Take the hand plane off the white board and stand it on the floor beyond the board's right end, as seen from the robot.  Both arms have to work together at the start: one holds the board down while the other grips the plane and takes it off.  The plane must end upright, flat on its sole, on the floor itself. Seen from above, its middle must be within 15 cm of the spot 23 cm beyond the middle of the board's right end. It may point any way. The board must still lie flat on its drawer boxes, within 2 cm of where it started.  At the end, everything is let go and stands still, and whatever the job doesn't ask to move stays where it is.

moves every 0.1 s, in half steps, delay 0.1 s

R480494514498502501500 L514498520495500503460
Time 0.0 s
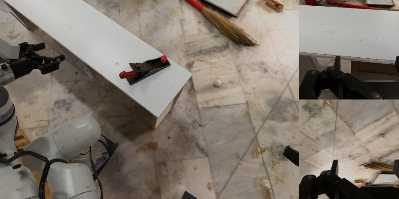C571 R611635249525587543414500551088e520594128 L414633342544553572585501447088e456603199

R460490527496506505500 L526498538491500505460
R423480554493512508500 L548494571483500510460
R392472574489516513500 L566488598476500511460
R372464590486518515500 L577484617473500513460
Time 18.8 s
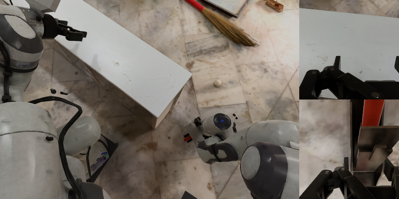C571 R572757286501600503451498587063e573593238 L431634365535574557585500447088e456584219

R502476499499500498519
R502458499499500498506
R503430498
R506406494
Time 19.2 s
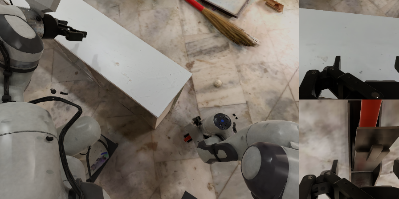C571 R571755287500600504452496587088e574591236 L431634365535574557585500447088e456584219

R508380486
R508364474495498496500
R505368465494498497500
R506380458493496495500
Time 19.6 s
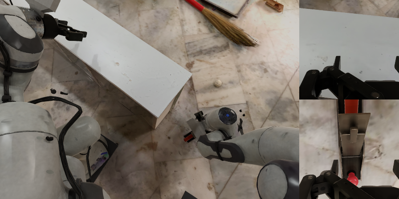C571 R571741291499600505453495588088e575584226 L431634365535574557585500447088e456584219

R505418456493496495500
R502450455494496497500
R499476459494498497500
R497488463495498499500
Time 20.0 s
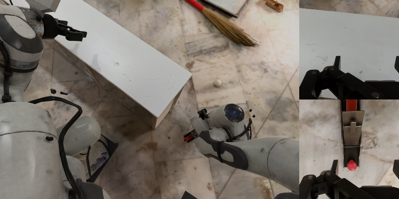C571 R572731290501600505452496588088e572577218 L431634365535574557585500447088e456584219

R498492469495498499500
R498490473
R499488475
R499488475
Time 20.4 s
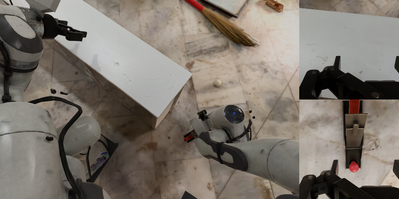C571 R572732289501600505452496588088e572577217 L431634365535574557585500447088e456584219

R499488475
R499488475
R499488475
R500488477
R502486483
R501488490
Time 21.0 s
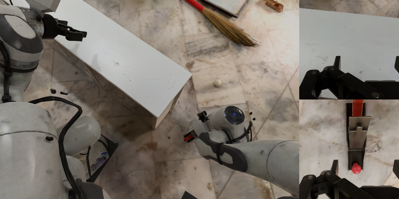C571 R572732287501600504452497588088e571576216 L431634365535574557585500447088e456584219

R501492495
R500494496
R499496498
hold
